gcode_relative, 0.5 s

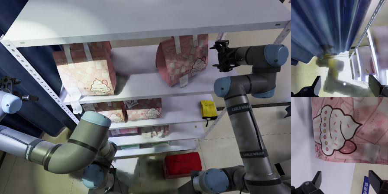R 531 -304 1533, 67 40 -63, 56 28 78, 88. L 368 714 1367, 47 2 -89, 2 -100 -1, 88. Camera -114 -5 2126, 55 5 -83, 3 -100 -4

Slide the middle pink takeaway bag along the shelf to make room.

T1 G91 G1 X10.7 Y14.8 Z-16.2 A0.3 B1.5 C1.2 S87.6
